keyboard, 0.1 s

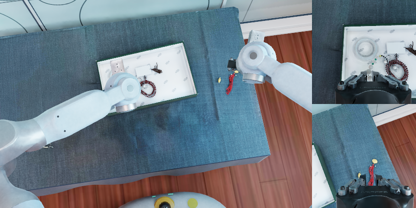R 274 1146 455, 3 96 28, 98 3 -20, 20. L -116 1202 402, -9 95 31, 98 2 22, 13. Camera 1274, 0 96 28, 100 0 0

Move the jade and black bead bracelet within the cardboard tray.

R> x1 L> a4 f8 s2 q1 l1 x7
